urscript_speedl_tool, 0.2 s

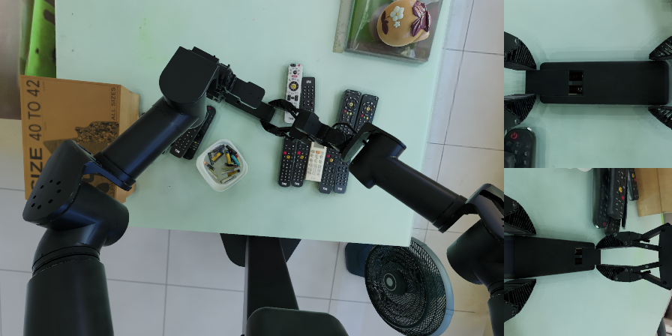R 53 765 71, -74 57 36, 44 0 90, 51. L -89 760 141, 0 100 1, -44 1 -90, 29. Camera 788, 0 99 -13, 100 0 0

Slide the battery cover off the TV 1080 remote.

speedl(in_tool([0.002, -0.001, -0.001, 0.00, 0.00, 0.00]), a=5) # right
rq_move(231) # right
speedl(in_tool([-0.020, -0.004, -0.030, 0.01, -0.02, 0.00]), a=5) # left
rq_move(255) # left
